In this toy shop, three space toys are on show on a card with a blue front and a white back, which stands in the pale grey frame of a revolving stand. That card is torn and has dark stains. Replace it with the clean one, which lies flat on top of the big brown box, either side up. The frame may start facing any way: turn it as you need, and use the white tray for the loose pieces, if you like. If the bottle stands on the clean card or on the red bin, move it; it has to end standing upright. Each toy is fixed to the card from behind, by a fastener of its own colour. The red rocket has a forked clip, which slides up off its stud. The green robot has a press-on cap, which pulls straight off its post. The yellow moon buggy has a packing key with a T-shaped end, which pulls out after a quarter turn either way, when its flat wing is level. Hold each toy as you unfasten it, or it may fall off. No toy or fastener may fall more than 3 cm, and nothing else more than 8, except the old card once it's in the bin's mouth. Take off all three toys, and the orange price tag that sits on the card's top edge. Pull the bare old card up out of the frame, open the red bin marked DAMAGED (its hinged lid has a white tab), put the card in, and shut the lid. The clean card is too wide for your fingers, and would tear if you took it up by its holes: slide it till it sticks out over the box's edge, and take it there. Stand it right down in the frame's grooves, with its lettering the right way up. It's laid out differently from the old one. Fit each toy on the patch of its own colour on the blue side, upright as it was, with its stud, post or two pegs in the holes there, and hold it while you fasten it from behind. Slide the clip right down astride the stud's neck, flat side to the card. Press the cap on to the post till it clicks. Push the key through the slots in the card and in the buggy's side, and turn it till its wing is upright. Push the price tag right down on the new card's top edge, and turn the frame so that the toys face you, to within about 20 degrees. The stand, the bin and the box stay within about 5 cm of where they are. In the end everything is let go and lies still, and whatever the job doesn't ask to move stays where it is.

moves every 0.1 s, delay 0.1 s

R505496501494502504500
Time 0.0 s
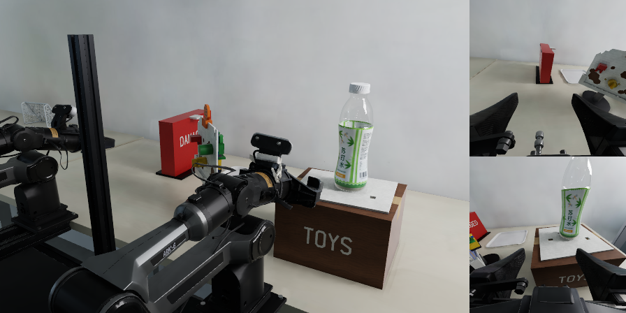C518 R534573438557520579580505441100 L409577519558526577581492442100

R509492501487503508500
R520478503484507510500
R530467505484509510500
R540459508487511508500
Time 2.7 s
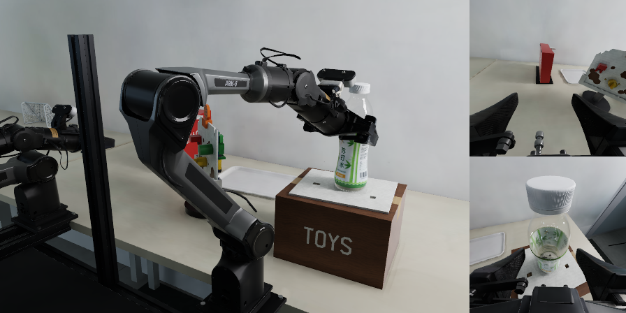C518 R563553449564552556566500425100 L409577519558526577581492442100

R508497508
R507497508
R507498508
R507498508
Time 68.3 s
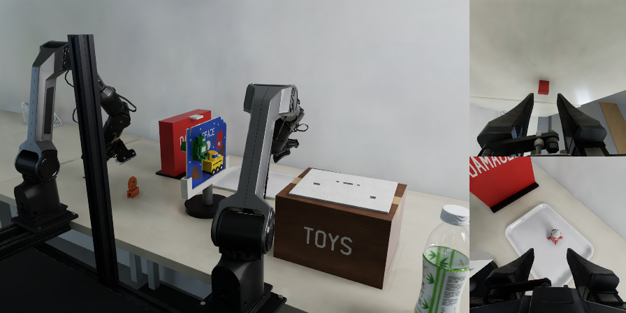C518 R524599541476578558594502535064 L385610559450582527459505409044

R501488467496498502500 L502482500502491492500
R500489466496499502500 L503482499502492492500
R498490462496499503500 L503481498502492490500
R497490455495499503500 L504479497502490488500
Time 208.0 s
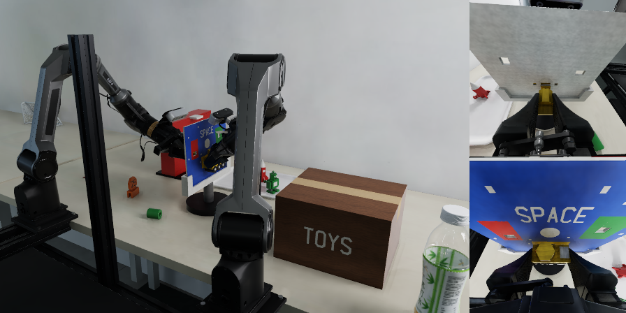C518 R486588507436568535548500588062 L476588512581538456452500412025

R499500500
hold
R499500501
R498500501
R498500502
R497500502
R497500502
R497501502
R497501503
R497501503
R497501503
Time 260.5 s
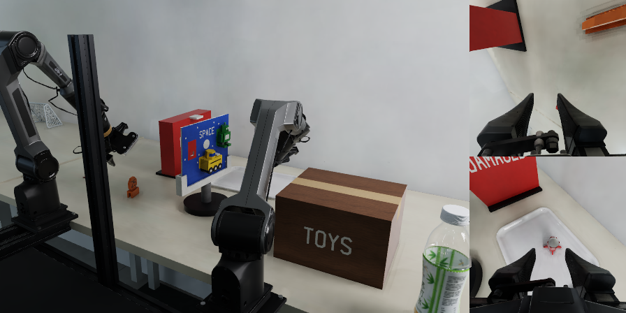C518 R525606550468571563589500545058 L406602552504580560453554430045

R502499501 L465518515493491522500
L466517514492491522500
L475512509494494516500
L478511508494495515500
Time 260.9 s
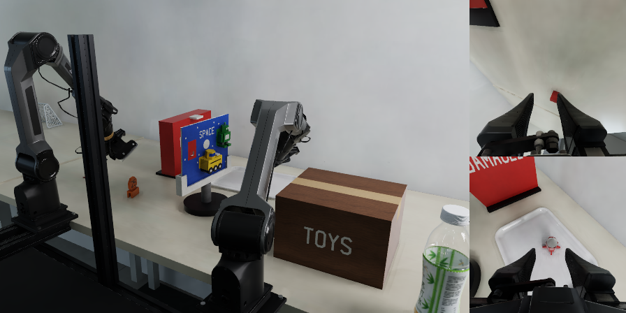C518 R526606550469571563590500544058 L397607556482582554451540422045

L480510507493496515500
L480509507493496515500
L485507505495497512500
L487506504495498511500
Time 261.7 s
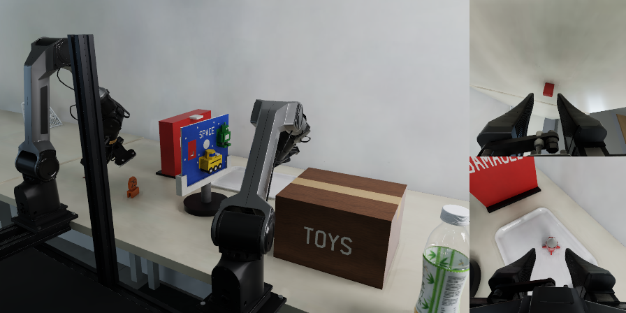C518 R526606550469571563590500544058 L388610559458580543451520415045

L490504503493499514500
L490504502490499519500
L492503501492499516500
L495502500494500510500
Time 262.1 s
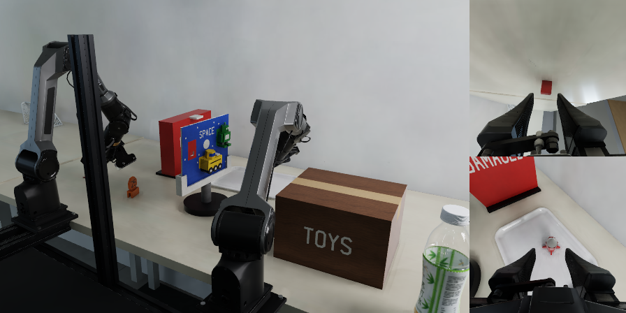C518 R526606550469571563590500544058 L385611560446576536452507413045

L496502500497500505500
L498502501498501503500
L498502501498501503500
L498502500498501503500
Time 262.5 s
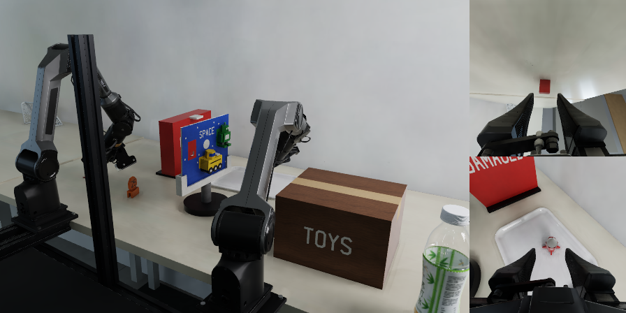C518 R526606550469571563590500544058 L385611559442574534452504412045

L498501500498501502500
hold
hold
hold
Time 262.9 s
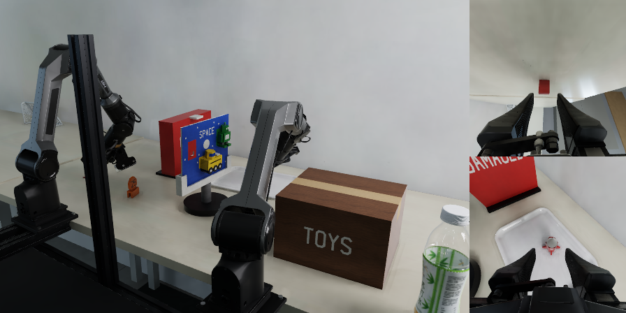C518 R526606550469571563590500544058 L384611559441574534451501413045

hold
R501505505500500500492 L494506504
R501508508500500500492 L490510507
R501510508 L490510508
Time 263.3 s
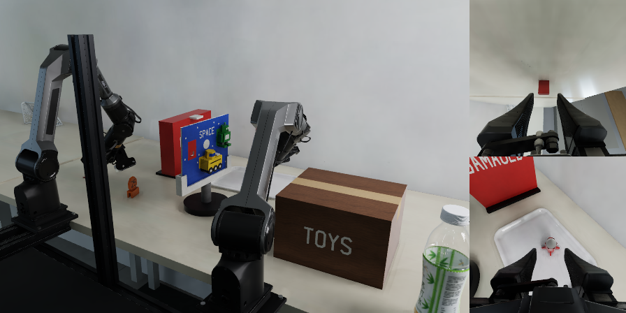C518 R526606551469570564590500544053 L383612560441573533451500413045

R498512507 L492510509
R495511506 L495510508501501497500
R494510506 L496510506501501497500
R493510505 L496510505
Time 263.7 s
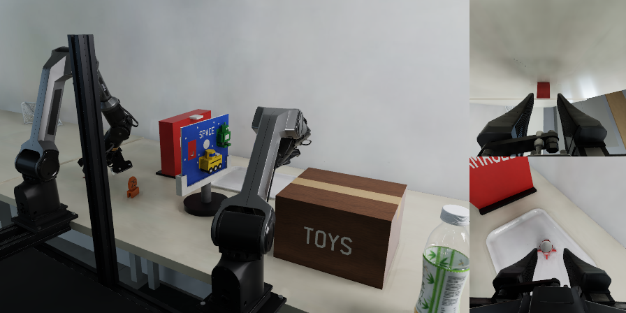C518 R527609554470570565591501542051 L380615562440573533451499413045

R492509504 L496509504
R491510504 L496509503
R492510504 L496509503
R493508502 L497508501
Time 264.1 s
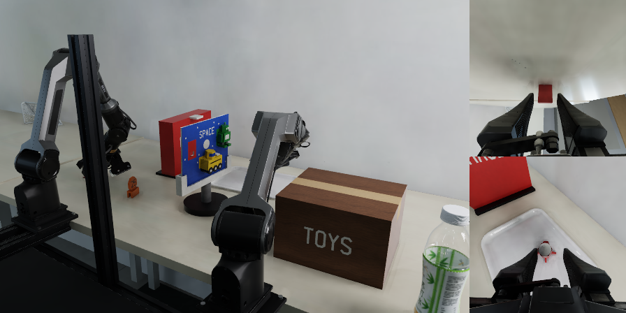C518 R527611556470570565591501542051 L379617563441573533451500413045

R494506500 L499506500
R494504499 L500504499
R494503499 L500503499
R494503498 L500503499
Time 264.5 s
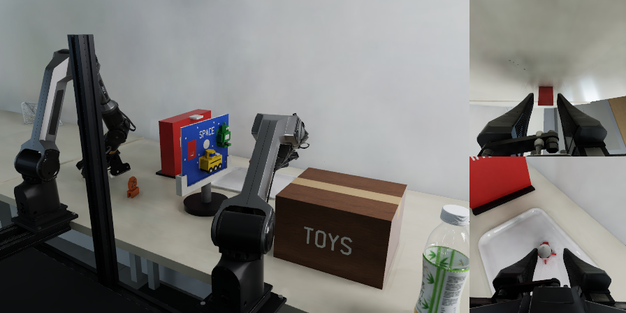C518 R526612557470570565591501542051 L378618564441573533451500413045

R494503498 L500503499
R495503498 L500503498
R496503498 L500502498
R498502499
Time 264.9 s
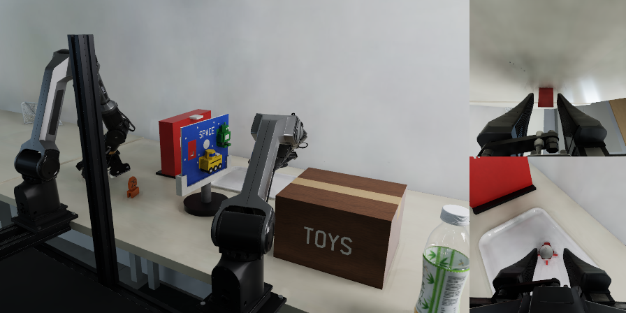C518 R525612557470570565590500543051 L378619564442574534451501413045

R499502499
hold
hold
hold
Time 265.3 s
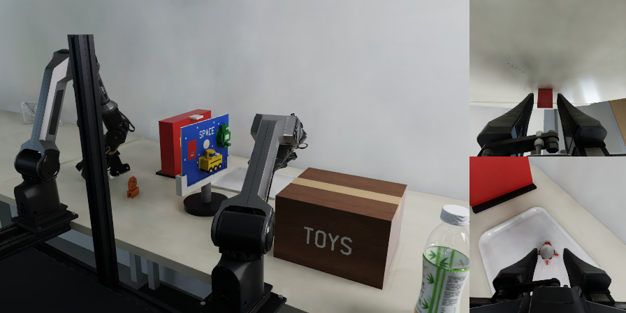C518 R525613557470571564590500543051 L378619564442574534451501413045

hold
R498499499
R497499498
R497500498
R497499499
R498495500
R499494501
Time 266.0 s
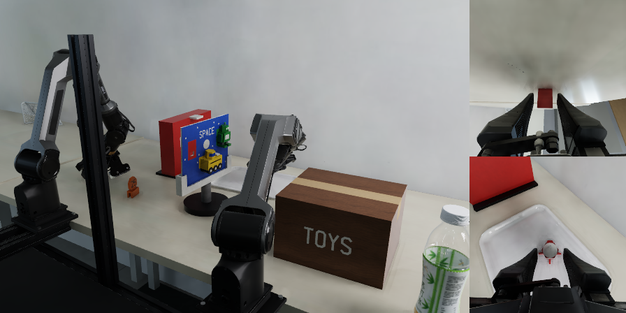C518 R524614556469571563590501543051 L378619564442574534451501413045

R500495501
R500495501
R500495500
R500497500
R500498501
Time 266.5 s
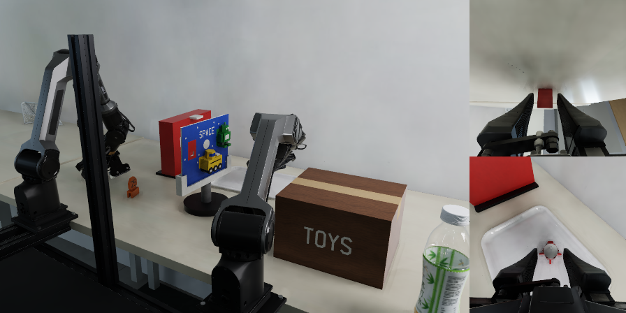C518 R524613556469571563590501543051 L378619564442574534451501413045

hold
hold
R501500501500501500460 L500500500500500500460
R501500501500501500460 L500500500500500500460
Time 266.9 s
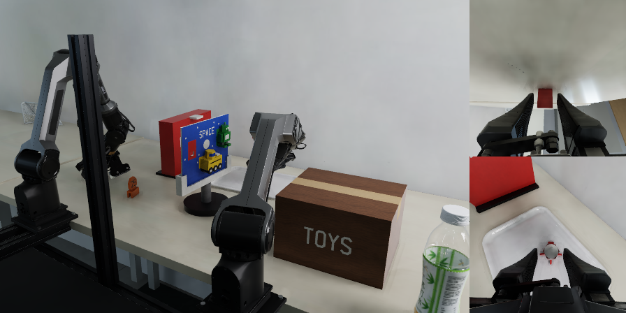C518 R524613556469571563590501544044 L378619564442574534451501413037

R501500500500501500465 L500500500500500500471
R501500500500501500474 L500500500500500500478
R501500500500500500475 L500500500500500500478
R501500500500500500475 L500500500500500500478
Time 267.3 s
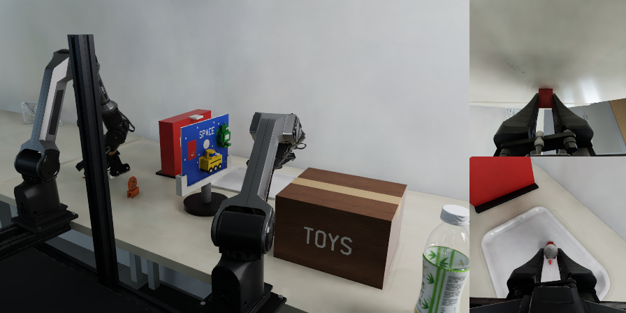C518 R524613556469571564590500543027 L378619564442574534451501413023

R498483493499498500490 L500485500500497498490
R496466486499495500490 L501470499500494496490
R492463474497494500490 L502469498500490493490
R488469464496493501490 L504475498500488491490
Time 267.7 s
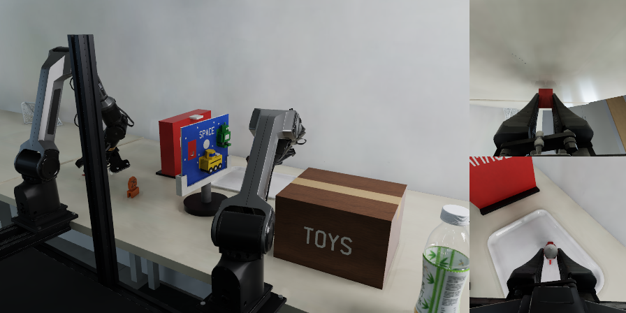C518 R523607554469571563590500545027 L378615563443576531454502411023

R490479460495494501490 L504482498500487490490
R491486458494494501490 L507485496499488489490
R491485458495495502490 L509485495499488488490
R490483459496495502490 L511485494499489488490
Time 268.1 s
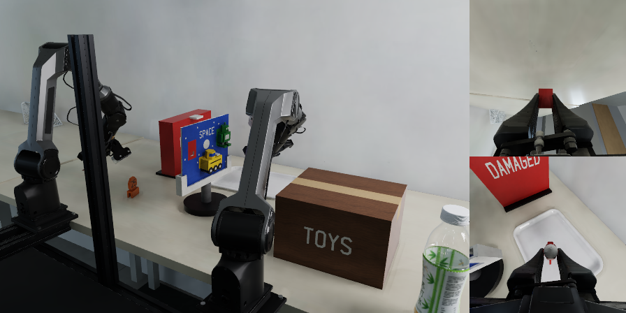C518 R519599542465574558587503549027 L380610561449583523467506406023

R489483459497495502490 L514484492498490487490
R489483459497495502490 L516484491498491486490
R489484459497496502490 L517484490498492486490
R488485458497496502490 L520484488498493485490
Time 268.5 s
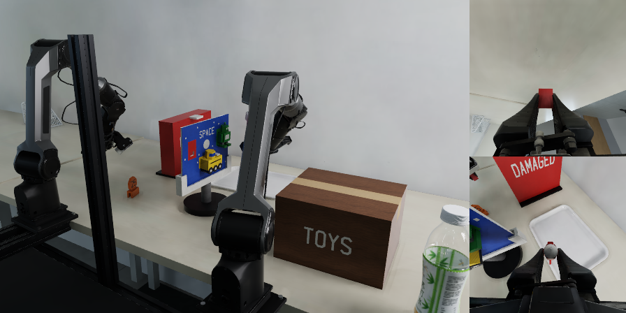C518 R516592529462575554585505553027 L384607558459590516479507402023

R487485458498496502490 L523484487497494484490
R487485459498496502490 L525484486497494484490
R487485459499496502490 L528483485497496483490
R486486458499495502490 L529482483497497483490
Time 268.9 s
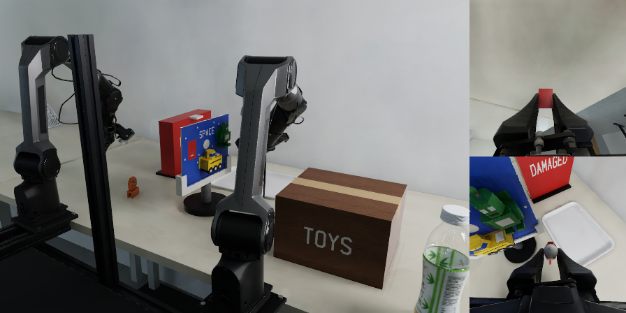C518 R512587516460576552583507555027 L390604553472596510487506401023

R486487459500495502490 L530482482497498483490
R484487459500495502490 L532481480497500483490
R482487459501495502490 L534481478497502483490
R481487460501494502490 L534482476497502483490
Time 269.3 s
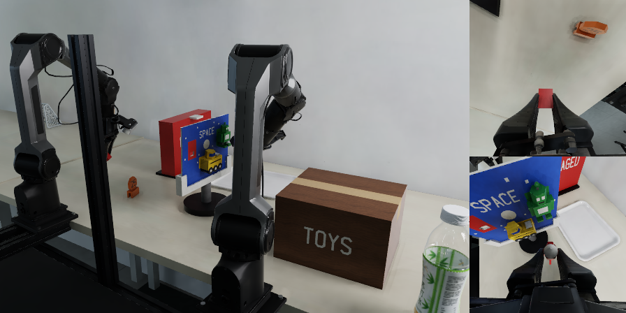C518 R507582503458575551581506558027 L399599548490599506492506401023

R477488462502492502490 L537482473497504483490
R474488464503490501490 L538482472497506483490
R472489465503490501490 L538482472497506483490
R468491475503487501490 L538481472496507483490
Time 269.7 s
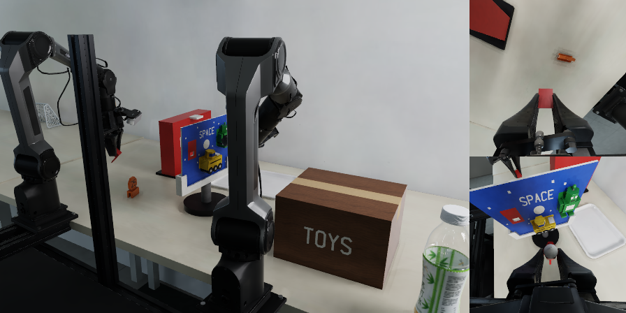C518 R501577491454573550577504564027 L410593540508600504490505401023

R465493484503485501490 L538481472496508484490
R464495489503483502490 L538480471497509484490
R464496498502485502490 L538479471497510484490
R464497506501486502490 L538479471497510485490
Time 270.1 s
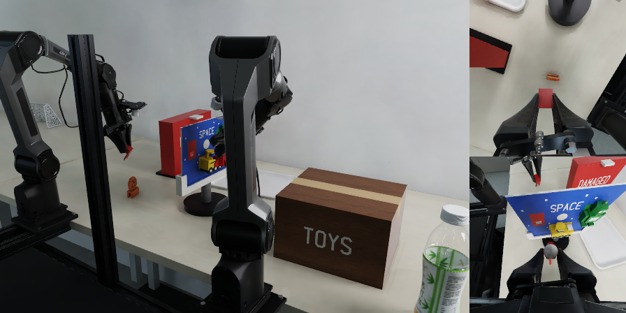C518 R493575487449572547568501573027 L420589533522597500484504401023

R464498512501487501490 L538479471497511485490
R476499510500491501490 L538478471496511485490
R487500505500495501490 L538478471496512485490
R495500502 L538477471496512485490
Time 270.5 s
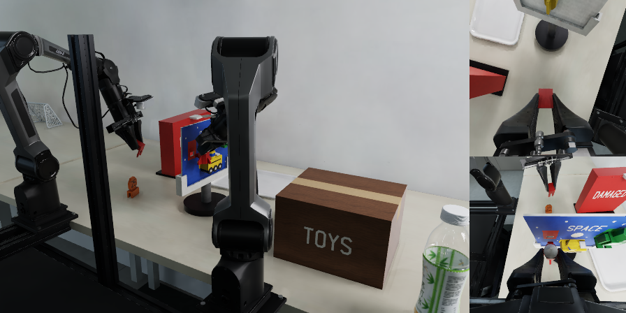C518 R481574489442571541557499582027 L433583524538592493473503404023

R498501502 L539475472496512485490
R499501502 L539473473496512485490
R499500502 L539473474496512485490
L540474473495512486490
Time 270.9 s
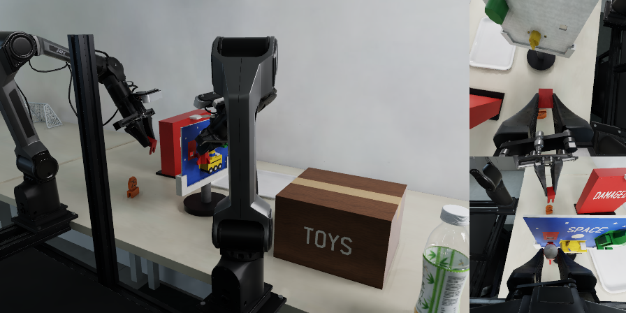C518 R481574489442571541557499582027 L444578515549586483463503407023

L539477473494512486490
L536480475493511488490
R499500499 L527484481495508491490
R499500499 L524487484495507492490
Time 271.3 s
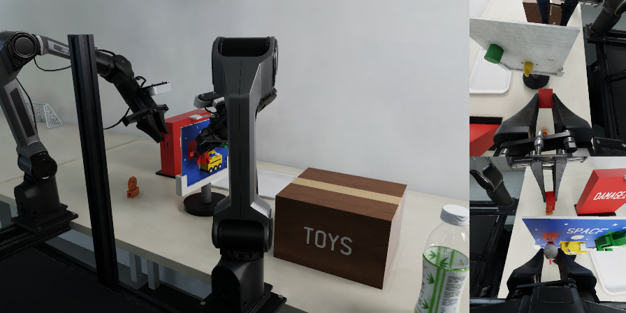C518 R481574489441570540556500583027 L454573507556578473453503412023

L522489485496506493490
L521490486496505494490
L519491488496504495490
L517491491497503495490
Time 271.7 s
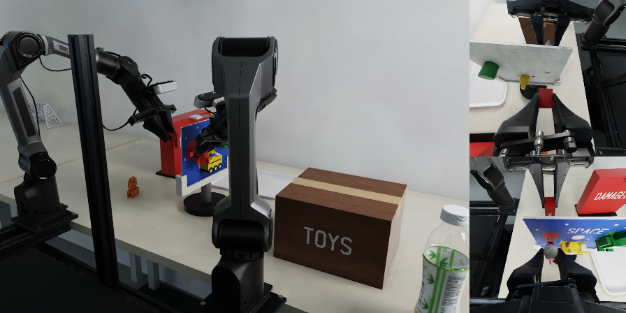C518 R481574489441570540556500583027 L460572503558574466449501414023

L516491492497503495490
L515492493498503496490
L514492494498503496490
L514492494498503496490
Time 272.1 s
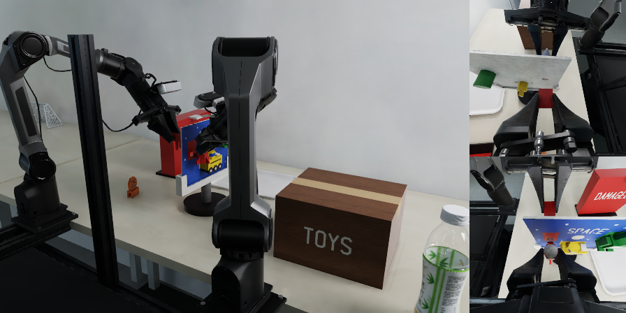C518 R481574489441570540556500583027 L463571501559572463447499415023

L512492494499502496490
L510492495499502496490
L508492497500501496490
L507493499500501496490
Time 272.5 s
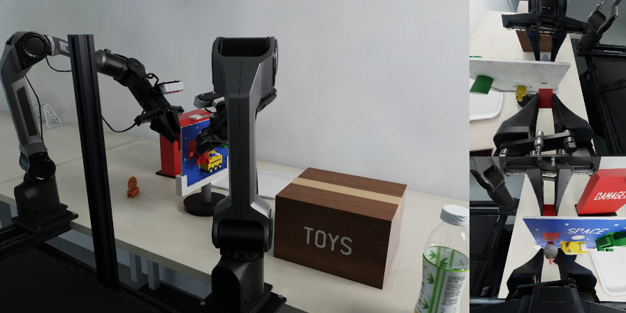C518 R481574489441570540556500583027 L465571499559571461446498416023

L507493499500501497490
L507493499500501497490
L506493500
L505495499
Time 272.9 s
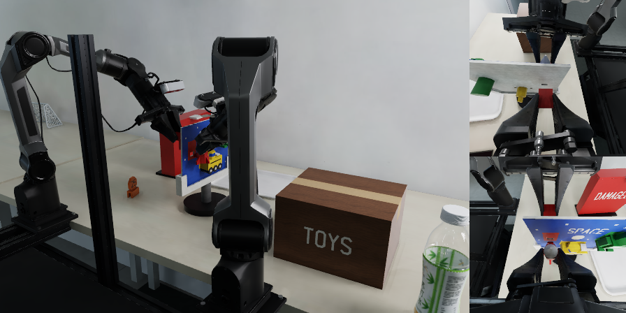C518 R481574489441570540556500583027 L465570499559570461446499416023

L503497499
L502498499
hold
hold
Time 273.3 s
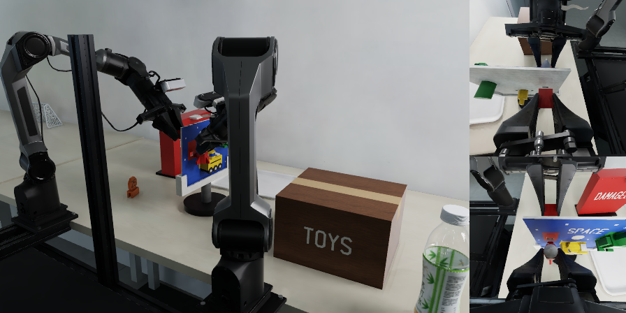C518 R481574489441570540556500583027 L466569499561569460445500416023

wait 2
R499501501 L502502498
R498501501 L504503497
R498502502 L506504496
R498502503 L507504497
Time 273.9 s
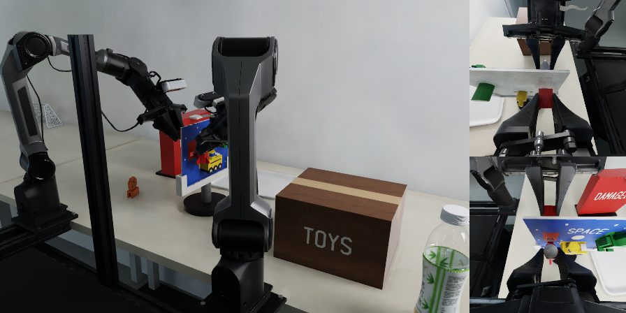C518 R481574489441570540556500583027 L467569498560569460444500417023

R499502503 L505503499
R500502503 L503502501
R501501503 L501502502
R501501503 L500501501
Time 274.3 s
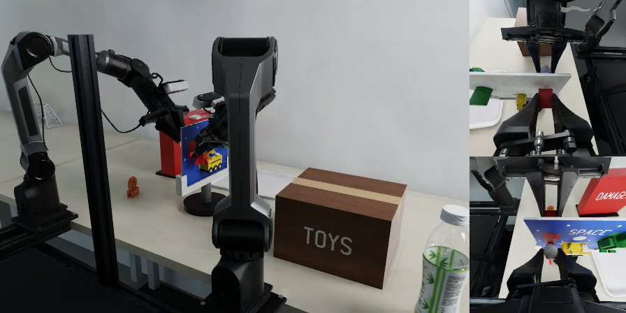C518 R480574489441570539556501583027 L469570497560569460444500417023

R501500503
R501500502
hold
hold
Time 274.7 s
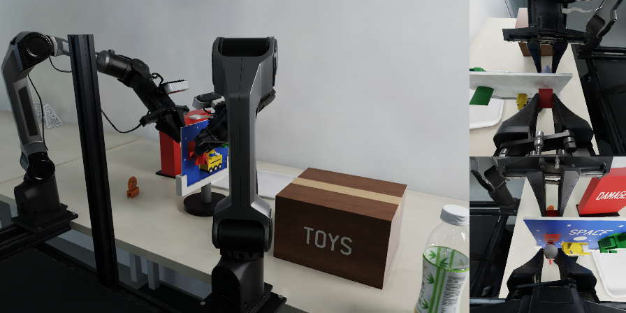C518 R480574489441570539556501583027 L469570498560569460444501417023

hold
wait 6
R500500501
R500500502
R499500502
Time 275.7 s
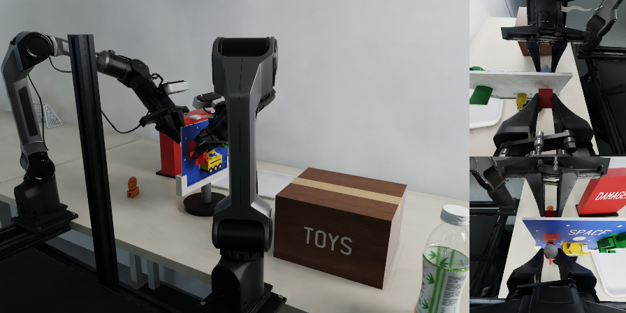C518 R480574490441570539556500583027 L469570497560569460445500417023

R499500502
R498500502
R497500502
R497500501
